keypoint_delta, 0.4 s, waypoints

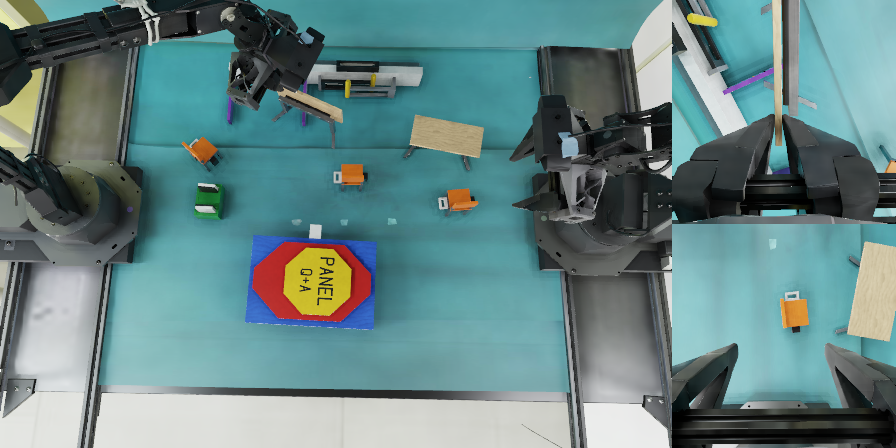R 273 648 215, -48 88 2, 3 0 100, 66. L -92 718 411, 27 96 0, -43 12 -90, 5. Camera 869, 0 97 22, 100 0 0

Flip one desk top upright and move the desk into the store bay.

R500500500500500495500500504 L405520564509497498490503494
